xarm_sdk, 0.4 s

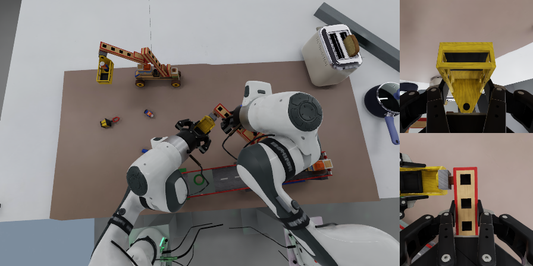R 522 23 308, 28 23 -93, 66 -75 1, 32. L 501 114 258, 53 -49 -69, 73 67 8, 52. Camera 324 140 934, 23 -2 -97, -5 -100 1
right.set_servo_cartesian([522.4, 22.8, 307.7, 179.2, -21.4, 41.5])
right.set_gripper_position(311)
left.set_servo_cartesian([501.0, 114.4, 258.4, 173.2, 46.2, 127.7])
left.set_gripper_position(507)

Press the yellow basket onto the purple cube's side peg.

right.set_servo_cartesian([508.7, 35.0, 306.3, 181.6, -20.5, 41.7])
right.set_gripper_position(0)
left.set_servo_cartesian([508.9, 104.4, 264.4, 172.3, 47.9, 126.7])
left.set_gripper_position(121)
